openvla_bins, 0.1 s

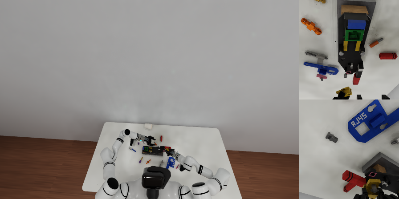R 179 494 1169, -30 11 95, -87 38 -32, 21. L 42 412 1171, 81 41 42, 8 -78 62, 43. Camera 1338, 0 -66 -75

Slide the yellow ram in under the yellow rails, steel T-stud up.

121 124 126 127 119 117 0 128 128 128 128 128 128 181
